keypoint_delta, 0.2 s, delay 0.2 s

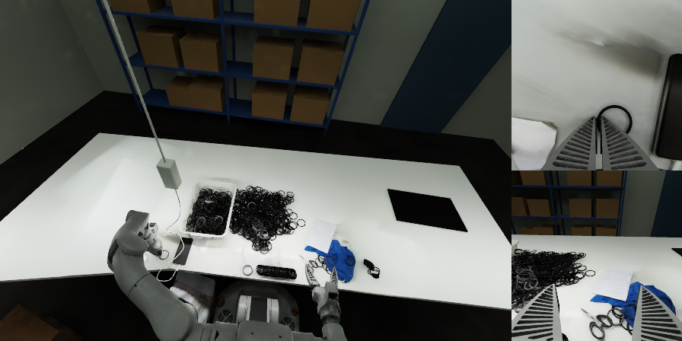R 338 1052 373, 11 37 92, 99 -1 -12, 119. L -515 1266 514, 0 100 1, 100 0 4, 6. Camera 1280, 2 73 69, 100 -3 0

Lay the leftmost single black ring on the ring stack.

L500488499495500498506500498
